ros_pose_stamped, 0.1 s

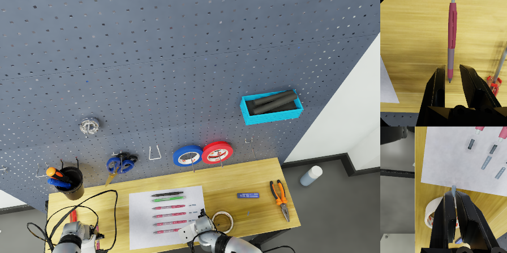R 252 -108 36, 14 -9 -99, 94 33 10, 4. L 237 294 42, 7 0 -100, -16 99 -1, 19. Camera 73 -33 1132, 49 -3 -87, -5 -100 1
right_pose: {position: {x: 0.2519, y: -0.1083, z: 0.0357}, orientation: {x: 0.579, y: 0.811, z: 0.005, w: 0.083}}
right_gripper: {position: 0.0043}
left_pose: {position: {x: 0.2366, y: 0.2939, z: 0.0416}, orientation: {x: -0.082, y: 0.996, z: -0.001, w: 0.036}}
left_gripper: {position: 0.0194}

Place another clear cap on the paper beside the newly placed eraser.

right_pose: {position: {x: 0.2545, y: -0.0912, z: 0.0364}, orientation: {x: 0.624, y: 0.776, z: 0.015, w: 0.088}}
right_gripper: {position: 0.0004}
left_pose: {position: {x: 0.2368, y: 0.2938, z: 0.0417}, orientation: {x: -0.082, y: 0.996, z: -0.001, w: 0.036}}
left_gripper: {position: 0.0196}
